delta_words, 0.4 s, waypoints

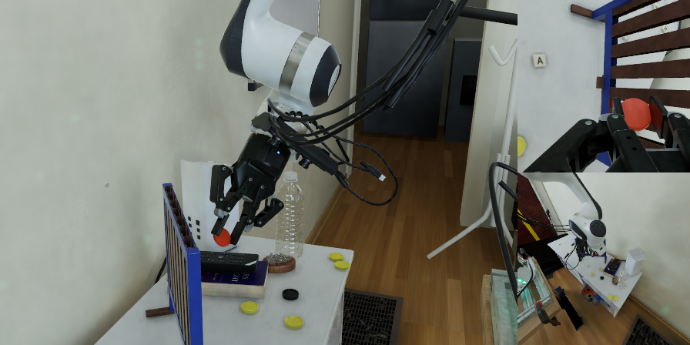R -51 331 740, -43 76 -48, -75 -60 -27, 31. Camera 524, 0 30 95, 100 0 0

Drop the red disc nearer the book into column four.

R left 10 up 62 near 22 tipaway 20 ccw 21 tipleft 11 close 30
